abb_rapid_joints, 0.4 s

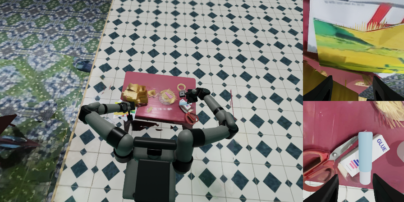R joints -53 61 -56 -96 -1 12 -70, 462 -256 137, -2 21 -98, 99 12 1, 40. L joints -77 52 -108 -100 -54 2 -36, 412 221 59, 43 10 -90, -24 97 0, 47. Camera -152 16 1259, 47 1 -88, 6 -100 2
T_ROB_R: MoveAbsJ [-53.1,61.0,-55.8,-96.3,-0.8,11.7,-70.5], vmax, fine, tool0;
T_ROB_R: g_MoveTo 39.6;
T_ROB_L: MoveAbsJ [-76.5,51.7,-107.8,-99.7,-54.4,2.3,-36.1], vmax, fine, tool0;
T_ROB_L: g_MoveTo 47.0;

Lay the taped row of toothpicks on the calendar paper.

T_ROB_R: g_MoveTo 40.3;
T_ROB_L: MoveAbsJ [-73.5,44.5,-103.4,-95.7,-66.1,-8.3,-29.9], vmax, fine, tool0;
T_ROB_L: g_MoveTo 47.6;
